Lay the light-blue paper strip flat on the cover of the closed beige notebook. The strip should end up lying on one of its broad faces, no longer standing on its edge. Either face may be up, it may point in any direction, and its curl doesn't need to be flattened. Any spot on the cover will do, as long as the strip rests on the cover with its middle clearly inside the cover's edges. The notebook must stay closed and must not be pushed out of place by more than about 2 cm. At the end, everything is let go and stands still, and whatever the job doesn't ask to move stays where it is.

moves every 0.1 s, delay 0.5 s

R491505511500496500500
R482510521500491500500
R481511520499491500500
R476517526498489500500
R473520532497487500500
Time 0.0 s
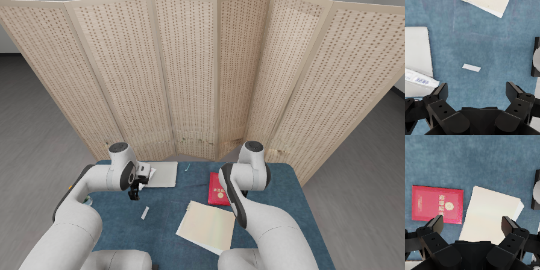C546 R548712365499600501497501400085e547627247 L422715363500600497501497400085e422627247

R469522537497485501500
R474519531496488501500
R473520532496488501500
R472520534497487501500
R468521537497486501500
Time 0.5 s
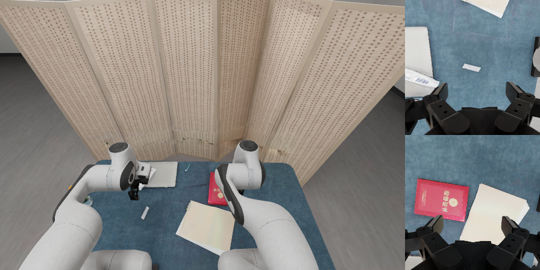C546 R543715371500600504507504400085e548625252 L422715363500600497501497400085e422627247

R473518530497489501500
R472521531497488502500
R471522533497487502500
R468524537497485502500
R473521530497488501500
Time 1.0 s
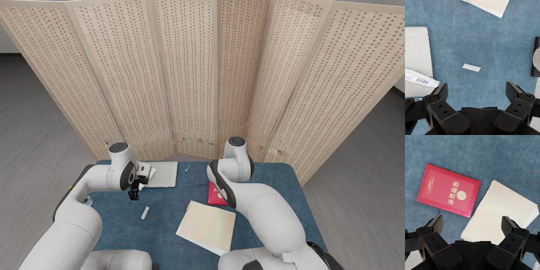C546 R534720381500600503523503403085e548621266 L422715363500600497501497400085e422627247

R471523532497488501500
R471524533497487501500
R469526536498486501500
R474522530498488501500
R474524531498488501500
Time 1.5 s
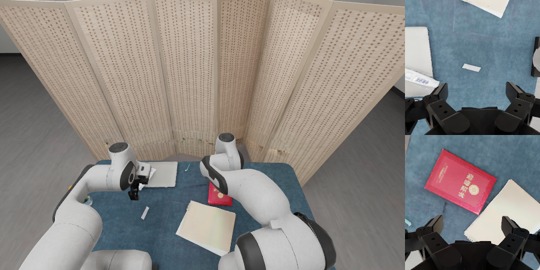C546 R525726392500600503538502408085e546619281 L422715363500600497501497400085e422627247

R473526533498487500500
R471527536498485500500
R475524530498488500500
R475526532498488499500
R475528534499486499500
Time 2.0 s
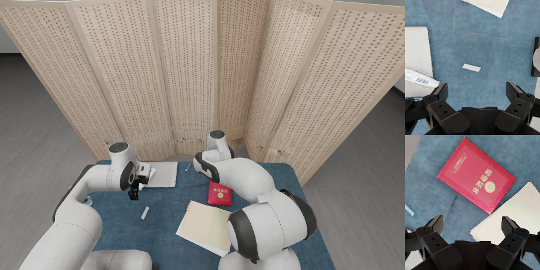C546 R516733402499600502551502414085e543620296 L422715363500600497501497400085e422627247

R473530537499485499500
R478526531499487499500
R478529532499487498500
R477530533499486498500
R474532536499485498500
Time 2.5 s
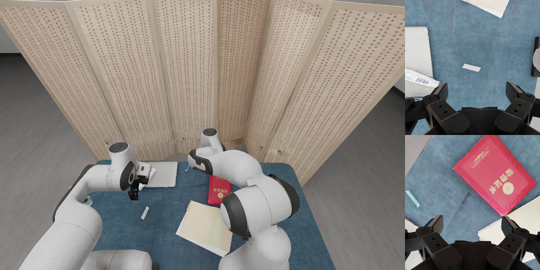C546 R507739411498600501563502423085e540624309 L422715363500600497501497400085e422627247

R478528530499488499500
R477530531499487499500
R477532532500486499500
R475534535500484499500
R479530530500487499500
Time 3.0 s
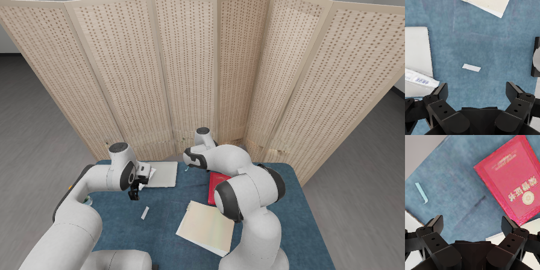C546 R499747421499600501575501434085e536630322 L422715363500600497501497400085e422627247

R479532530500487499500
R480532529500488498500
R480531528500488498500
R481529526500489499500
R485524521499491499500
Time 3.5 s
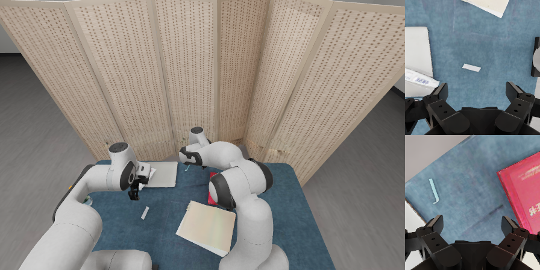C546 R491756430498600500584502446085e533638333 L422715363500600497501497400085e422627247

R488521517499492499500
R491518515499493498500
R493516512499494498500
R493514510499494498500
R494514509499494498500
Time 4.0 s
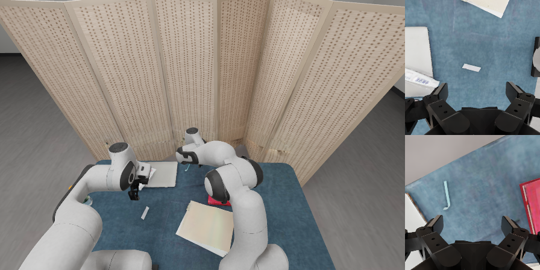C546 R484765438498600501590502457085e529646341 L422715363500600497501497400085e422627247

R494514509499495498500
R494514508498495498500
R495514508498495498500
R496512506498496498500
R497510505499497498500
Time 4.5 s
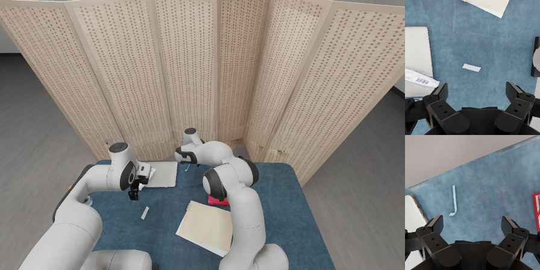C546 R482768441498600501593502462085e528651345 L422715363500600497501497400085e422627247

R498508504499497498500
R499507503499498498500
R499506502499498498500
R499507502499498498500
R499507502499498498500
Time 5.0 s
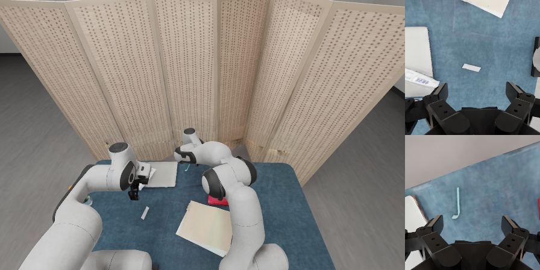C546 R480771443498600501594502465085e527654347 L422715363500600497501497400085e422627247

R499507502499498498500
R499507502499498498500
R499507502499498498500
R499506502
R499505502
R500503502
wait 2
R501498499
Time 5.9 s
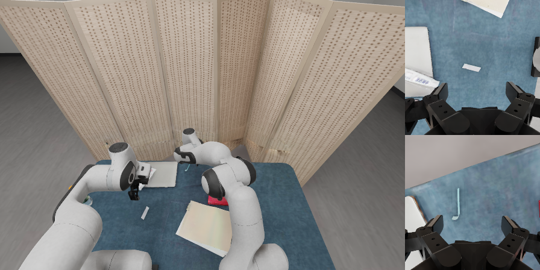C546 R480771443500600501594501466085e527655347 L422715363500600497501497400085e422627247

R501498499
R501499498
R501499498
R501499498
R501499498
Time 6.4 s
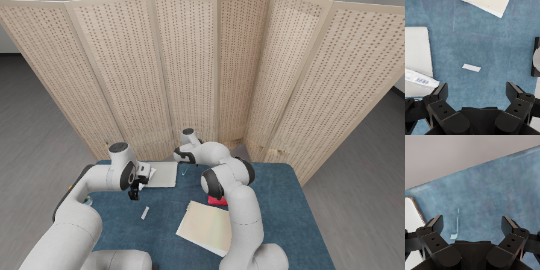C546 R480773444500600500594500467085e526656348 L422715363500600497501497400085e422627247

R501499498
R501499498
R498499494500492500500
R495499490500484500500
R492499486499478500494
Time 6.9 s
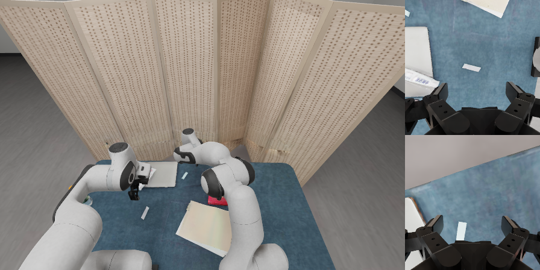C546 R480773444500600500594500467085e526656348 L422715363500600497501497400085e422627247

R491500483499475500494
R492500482499474501489
R494500481500474501495
R495499481500474501491
R495498481500474501500
R494497481501474501491
R494497481501474501495
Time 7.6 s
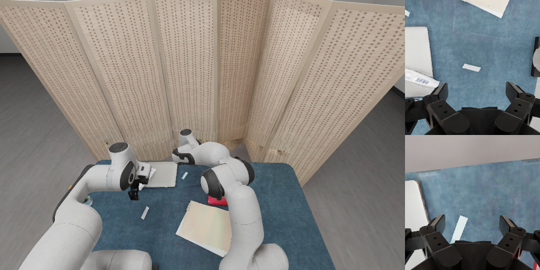C546 R476773442500600500600499494079e526656348 L422715363500600497501497400085e422627247

R494498481501474501491
R494498481501474501495
R494499481501474502491
R494499481501474502495
R494500481501474502491
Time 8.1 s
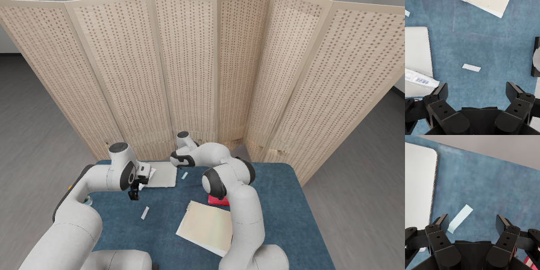C546 R473774437501600498596500528065e527655348 L422715363500600497501497400085e422627247

R495500481502474501500
R494501481502474501491
R494502481501474501500
R495504482501473502494
R495505483501473502500
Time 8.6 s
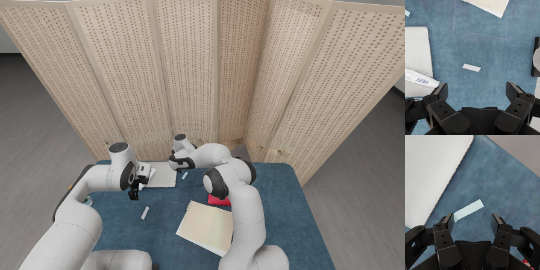C546 R469775432501600498581501559055e528655348 L422715363500600497501497400085e422627247

R497510486501481502500
R497513488501489502500
R497514490501495502500
R497514492501497502500
R497511493
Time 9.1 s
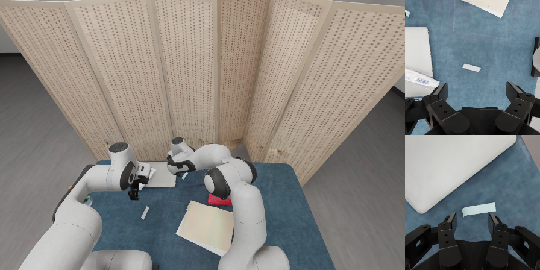C546 R466777427501600499555501584044e529654348 L422715363500600497501497400085e422627247

R497511495
R497511496
R497512496
R497513497
R498511497
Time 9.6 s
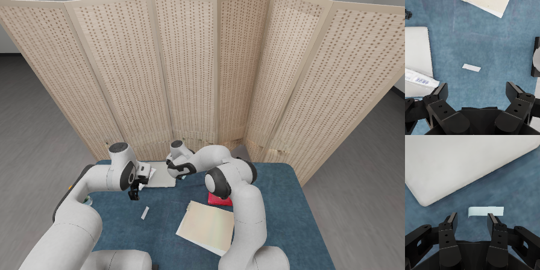C546 R465780425501600499547500588044e529655348 L422715363500600497501497400085e422627247

R498508498
R498505498
R499503499
R499503499
R499503499
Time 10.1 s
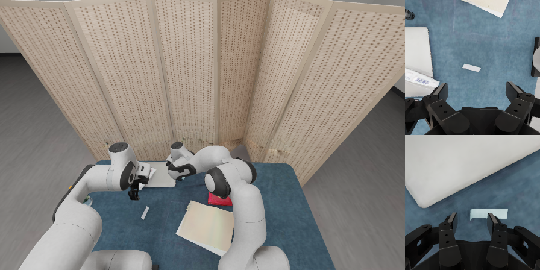C546 R465783424501600498546501589044e529656349 L422715363500600497501497400085e422627247

R499503499
R499503499
R500503498
R501503498
R501502498
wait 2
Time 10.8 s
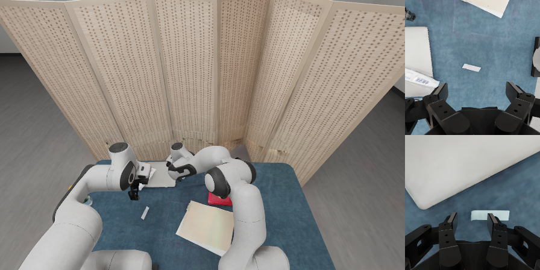C546 R464783424500600499546501589044e529656349 L422715363500600497501497400085e422627247

hold
R501500500500501500460
R501500500500501500460
R501500500500501500460
R501500500500500500472
R500500500500500500488
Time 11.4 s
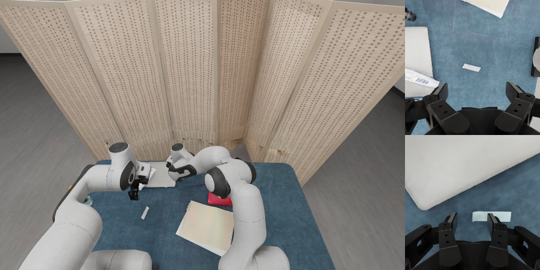C546 R464784424500600499546501589044e529656349 L422715363500600497501497400085e422627247

hold
hold
hold
hold
hold
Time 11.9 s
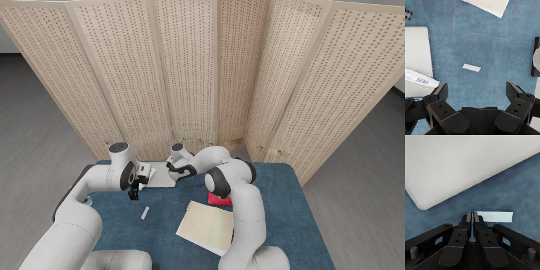C546 R465784424500600499546501589001e529656349 L422715363500600497501497400085e422627247

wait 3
R500492499
R501484498
R503474494
R505464490
R509461482
R513462474
R512472475
R510482479497501499499
R506490484497501500499
R503494487496502500499
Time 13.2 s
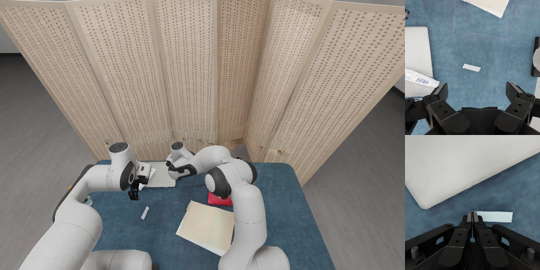C546 R464779424499600502545499589001e530653347 L422715363500600497501497400085e422627247

R502495490496502501499
R501495491497502501499
R501494492497502501499
R501494492497502501499
R500494492497502501499
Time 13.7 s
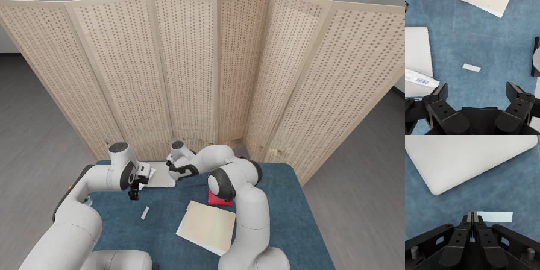C546 R467773420501600502545498589001e532647343 L422715363500600497501497400085e422627247

R500494492497502501499
R500494492497501501499
R500494492497501501499
R500494492497502501499
R500494492497502501499
R500494492497501501499
R505492480497506501499
R509490468497511501499
R514488456498517501499
R517485448498519501499
R517484450499518500499
R519485449499518500499
R519487448499520500499
R518489452499519501499
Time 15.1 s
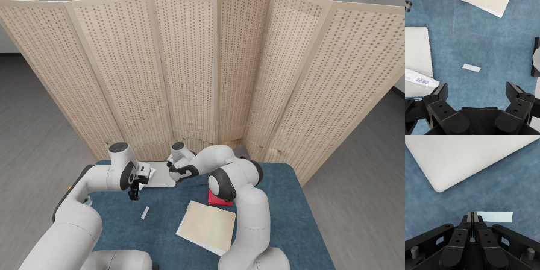C546 R469774414500600501553499585001e533644339 L422715363500600497501497400085e422627247

R519491450499519501499
R520492449499520501499
R519493452499519500499
R520495451500519500499
R520496451500520500499
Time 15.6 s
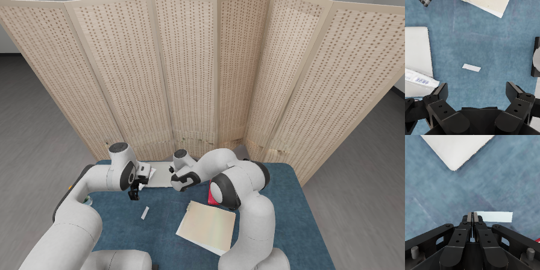C546 R474771398500600500570500571001e534635330 L422715363500600497501497400085e422627247

R518497454500519500499
R518500453500519500499
R518502454500519500499
R516503456500518500499
R514506461500517500499
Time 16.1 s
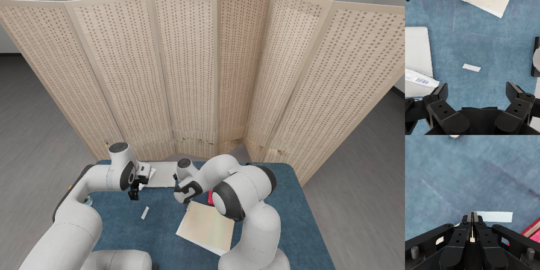C546 R479772384500600500583500556001e534629321 L422715363500600497501497400085e422627247

R512507468500515500499
R509507474500513500499
R508506480500511499499
R507504485500509499499
R507504490501507499499
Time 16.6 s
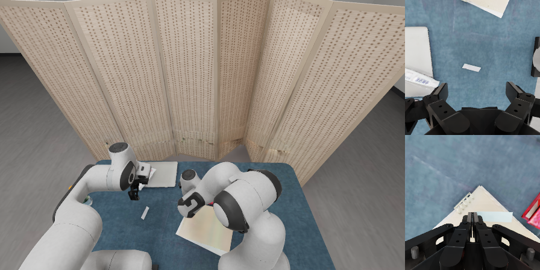C546 R485775369499600500593501537001e534626314 L422715363500600497501497400085e422627247

R506504493501505499499
R506505494501504499499
R505507494500503499499
R504508493500503499499
R503507494
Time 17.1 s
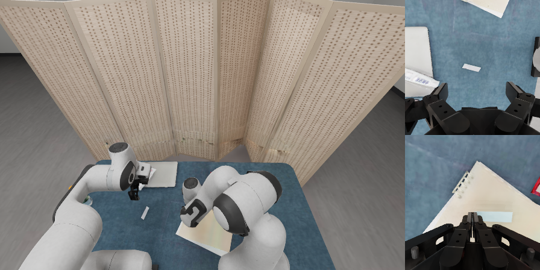C546 R487778362499600499597501526001e534625312 L422715363500600497501497400085e422627247

R501506496
R501505497
R500505498
R500504498
R500504498
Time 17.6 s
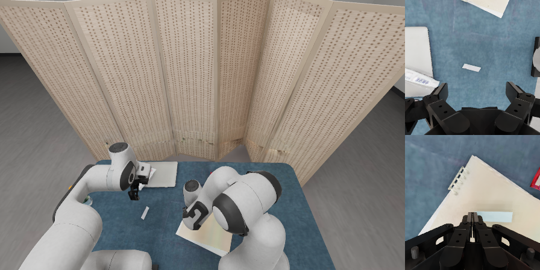C546 R488780360500600500597500523001e534625312 L422715363500600497501497400085e422627247

R500504498
R500504498
R500504498
R500504498
R500503499
R500502500
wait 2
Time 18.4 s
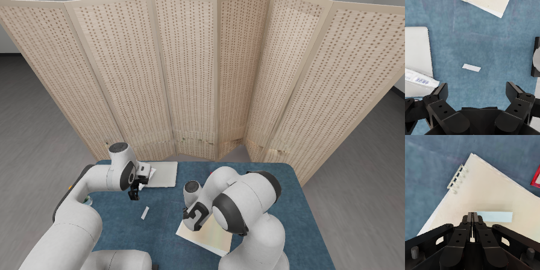C546 R488780360500600500597500522001e534626313 L422715363500600497501497400085e422627247

hold
R499499501500500500514
R499499501500500500510
R499498501500500500510
R499497501
R499490501500500500505
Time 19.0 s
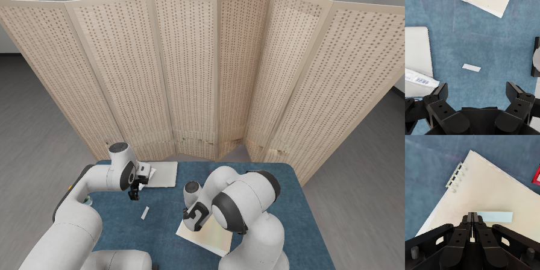C546 R489781359500600500598500522001e533626313 L422715363500600497501497400085e422627247

R499482501500500500505
R499469501500500500527
R501457501500499500522
R505444501501499499540
R507437501502498498535
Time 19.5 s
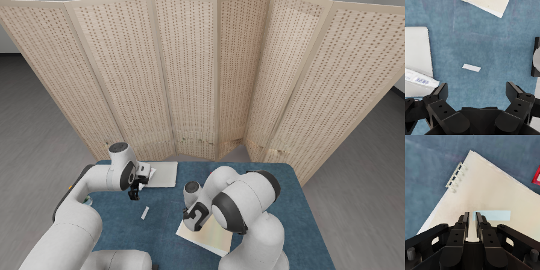C546 R489781359500600500598500522012e534625312 L422715363500600497501497400085e422627247

R508438499502498498540
R507443497501498498536
R505461495501498499523
R503477493500498500510
R502489493
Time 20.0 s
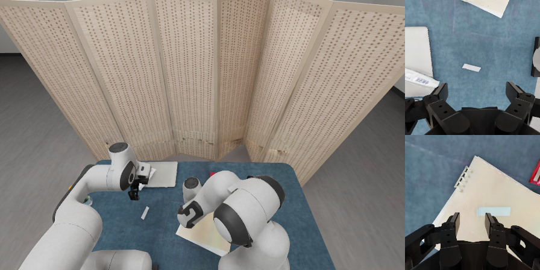C546 R487770360498600499598502520049e534622302 L422715363500600497501497400085e422627247

R503496492
R503498492497499500500
R503498492497499500500
R503498492
R503498493
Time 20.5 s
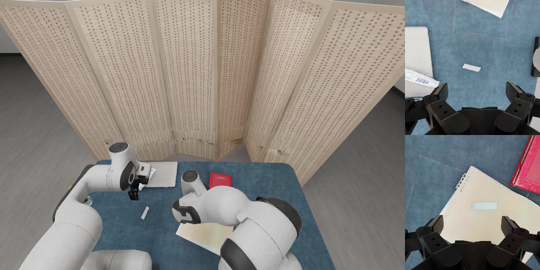C546 R488756361500600502598500521084e537619285 L422715363500600497501497400085e422627247

R503498493
R503498493
R503498493
R503498493
R502497494
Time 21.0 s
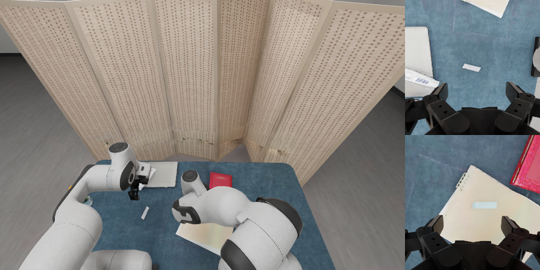C546 R488757361500600502598499521084e537619285 L422715363500600497501497400085e422627247

R502496496
R502496498
R502496499
R502496499
R502497499
R501497499
R501497499
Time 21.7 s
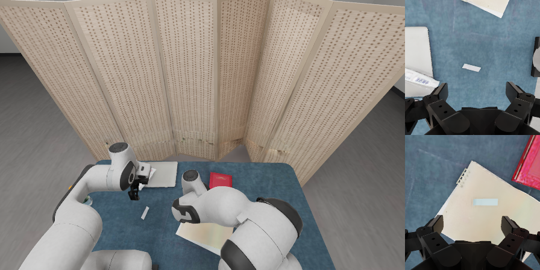C546 R488757360500600499598501521084e537619285 L422715363500600497501497400085e422627247

R502497499
R502497499
R501497499
R501497499
R502497499
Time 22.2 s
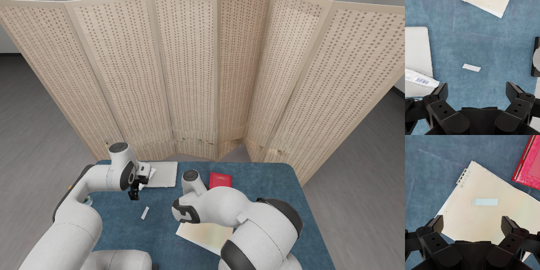C546 R488757360500600499598501521084e537619284 L422715363500600497501497400085e422627247

R502497499
R501497499
R502497499
R502496499
R502497499
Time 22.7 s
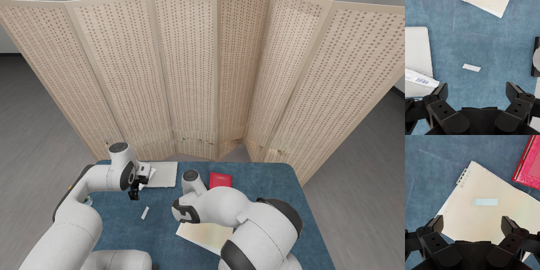C546 R488757360500600499598501521084e537619284 L422715363500600497501497400085e422627247

R501497499
R501497499
R502496499
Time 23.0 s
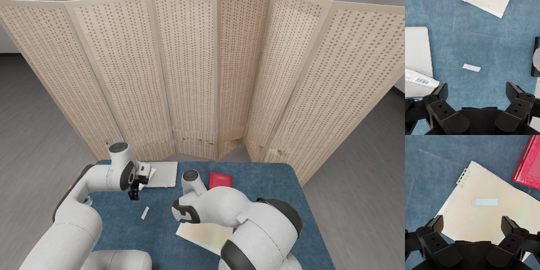C546 R488757360500600499598501521084e537619284 L422715363500600497501497400085e422627247

R502497499
done
